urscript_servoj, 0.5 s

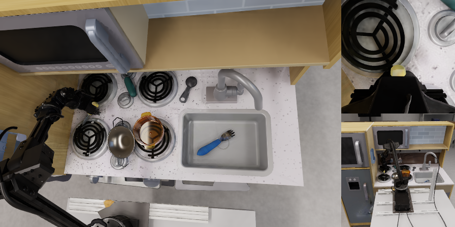R joints 25 31 10 -7 45 56, 344 142 91, 12 -6 -99, -44 -90 0, 20. Camera 153 -249 767, 25 19 -95, 6 -98 -18
servoj([0.4410, 0.5324, 0.1667, -0.1271, 0.7880, 0.9734])
rq_move(164)

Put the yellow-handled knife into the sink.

servoj([0.4125, 0.3871, 0.1994, -0.1127, 0.8937, 0.9298])
rq_move(255)
